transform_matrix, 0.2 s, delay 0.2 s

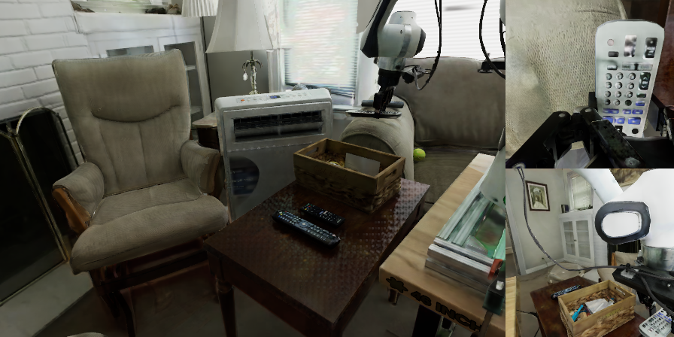R 478 -407 187, 12 0 -99, -11 99 -1, 49. Camera -20 682 523, 68 -59 -44, -68 -73 -7
matrix: -0.988 -0.106 0.117 0.478 -0.106 0.994 0.002 -0.407 -0.116 -0.011 -0.993 0.187; gripper: 0.049

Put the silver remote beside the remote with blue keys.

matrix: -0.987 -0.081 0.142 0.442 -0.085 0.996 -0.021 -0.327 -0.140 -0.033 -0.990 0.200; gripper: 0.010
